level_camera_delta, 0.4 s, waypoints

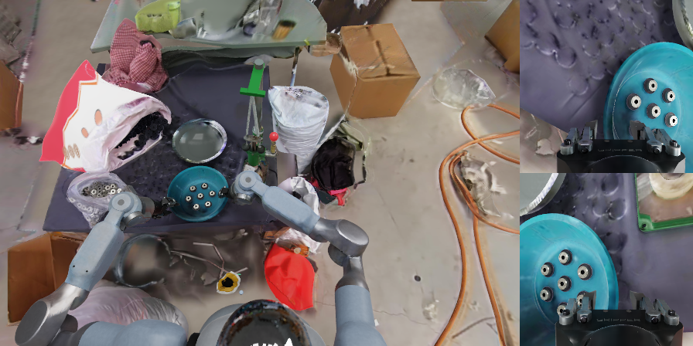R -128 1135 490, -35 91 21, 89 40 -22, 48. L -336 1126 444, 26 90 35, 72 -42 55, 47. Camera 1181, 1 88 48, 100 -1 0

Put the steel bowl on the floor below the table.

R544447471500500501502 L493461534500501500502
